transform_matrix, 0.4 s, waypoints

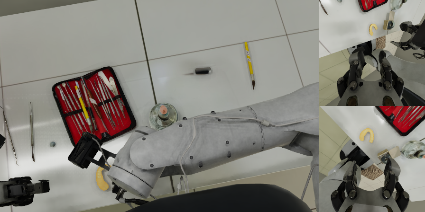R 277 68 131, 6 19 -98, 77 -64 -8, 82. L 276 255 182, 5 -59 -81, -3 -81 59, 39. Camera 184 10 967, 27 -5 -96, -20 -98 0
right matrix: 0.638 0.768 0.061 0.277 0.747 -0.636 0.195 0.068 0.188 -0.079 -0.979 0.131; gripper: 0.082
left matrix: 0.998 -0.035 0.046 0.276 -0.001 -0.810 -0.586 0.255 0.057 0.585 -0.809 0.182; gripper: 0.039

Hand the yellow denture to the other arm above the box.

right matrix: 0.707 0.706 0.030 0.278 0.703 -0.707 0.073 0.104 0.073 -0.031 -0.997 0.096
left matrix: 1.000 0.003 -0.004 0.275 -0.001 -0.748 -0.664 0.301 -0.005 0.664 -0.748 0.192; gripper: 0.040
